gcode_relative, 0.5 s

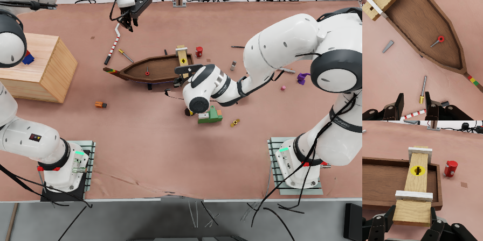R 370 -28 113, 76 9 -64, 13 -99 2, 57. L 550 214 260, 0 1 -100, -83 55 0, 37. Camera -225 8 1027, 37 -1 -93, -2 -100 0

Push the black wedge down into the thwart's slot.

T1 G91 G1 X0.0 Y0.0 Z0.0 A0.0 B0.0 C0.0 S17.1
T2 G91 G1 X4.9 Y-46.4 Z-51.9 A0.0 B0.4 C-13.4 S36.8
